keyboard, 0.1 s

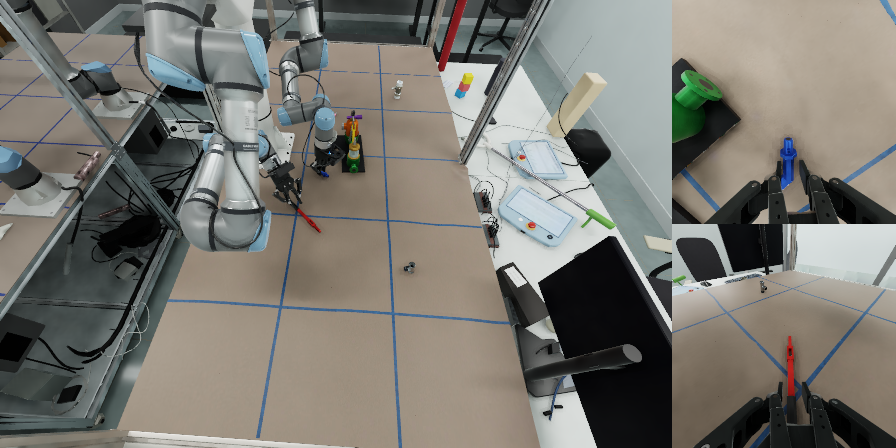R -154 960 756, 48 71 -52, -75 2 -67, 33. L -56 984 972, -8 100 6, -63 0 -78, 30. Camera 1009, 1 83 56, 100 -1 0

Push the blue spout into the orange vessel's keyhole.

R> x1
